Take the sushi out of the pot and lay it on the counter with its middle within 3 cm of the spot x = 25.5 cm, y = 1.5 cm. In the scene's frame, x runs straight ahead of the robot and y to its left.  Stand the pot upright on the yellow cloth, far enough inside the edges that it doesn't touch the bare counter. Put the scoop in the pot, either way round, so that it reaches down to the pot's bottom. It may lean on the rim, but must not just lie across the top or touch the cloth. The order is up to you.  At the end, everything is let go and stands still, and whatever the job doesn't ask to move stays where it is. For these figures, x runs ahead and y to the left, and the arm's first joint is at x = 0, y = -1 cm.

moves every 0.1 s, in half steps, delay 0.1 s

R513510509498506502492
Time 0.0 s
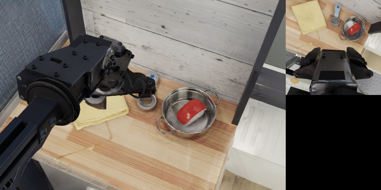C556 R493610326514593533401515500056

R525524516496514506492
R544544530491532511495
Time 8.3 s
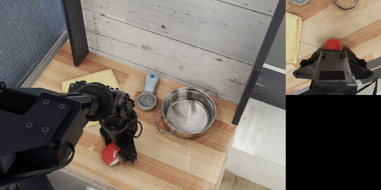C556 R489652327500600501440499580039

hold
hold
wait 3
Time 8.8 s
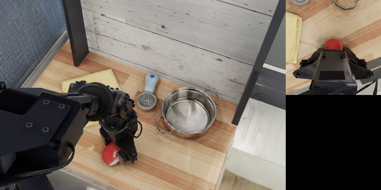C556 R489652327500600501439499579039

hold
R502480502
R502458504
R513440509502500500491
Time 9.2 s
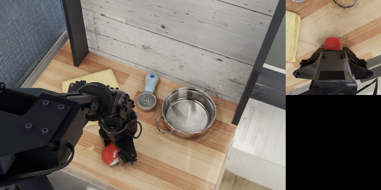C556 R488651326499600499439500579039

R525426516506498499491
R563446519508498503494
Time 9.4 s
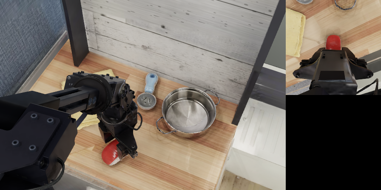C556 R490643328499600499437500578032

R598468522512498505500
R623488518511500509500
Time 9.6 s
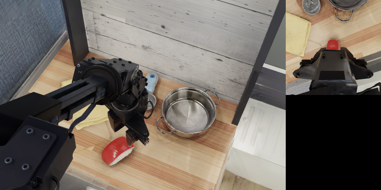C556 R498638331498600506434494575031

R627500515511500511500
R621506512509502511500
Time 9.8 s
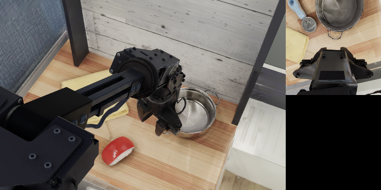C556 R507637333494599509432490572031

R612506509505502508500
R584520509503502506500
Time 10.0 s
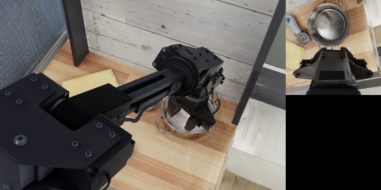C556 R519636335491599512431485571031

R562536507
R526544502498502506500
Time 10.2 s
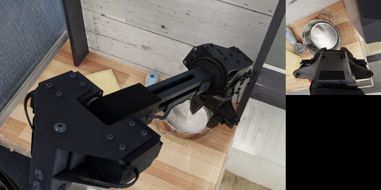C556 R527638337490599514432483571031

R502546498498500506500
R500522498
